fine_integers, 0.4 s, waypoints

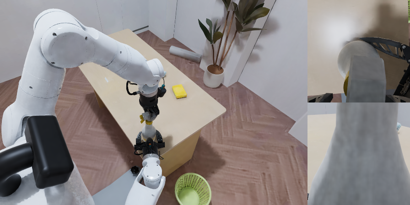R 398 205 64, 43 89 -18, 90 -44 -1, 76. L 402 207 219, 0 -1 -100, -3 -100 1, 50. Camera 143 -251 922, 34 55 -76, 85 -53 0
39820,20541,6417,-16956,-10567,-14084,7590,40209,20749,21900,31336,-421,26,5020

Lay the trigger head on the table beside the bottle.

39820,20541,6417,-16947,-10573,-14090,3507,40085,21044,25142,31181,-3945,-36,5106
